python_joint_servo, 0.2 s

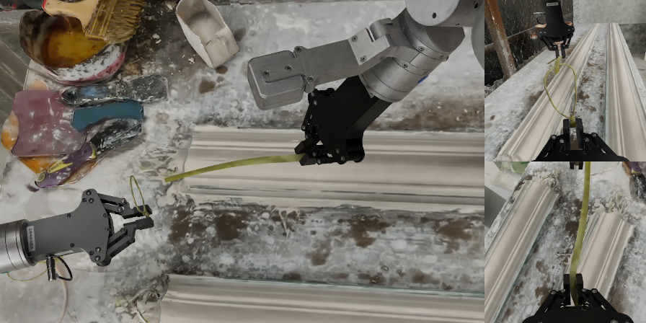R joints 98 42 -127 -74 53 -18 67, 407 -143 170, -28 58 -77, 90 43 0, 7. L joints -60 57 118 -95 -55 -43 -14, 333 55 140, 29 -95 -12, -96 -29 -3, 8. Camera 150 -231 866, 32 22 -92, 9 -98 -20
right.servo_j([1.708, 0.732, -2.218, -1.296, 0.928, -0.306, 1.173])
right.gripper.move(0.007)
left.servo_j([-1.048, 0.997, 2.066, -1.657, -0.954, -0.757, -0.247])
left.gripper.move(0.008)

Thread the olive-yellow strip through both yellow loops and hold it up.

right.servo_j([1.711, 0.730, -2.225, -1.296, 0.932, -0.308, 1.171])
right.gripper.move(0.003)
left.servo_j([-1.037, 0.983, 2.063, -1.644, -0.992, -0.772, -0.262])
left.gripper.move(0.004)
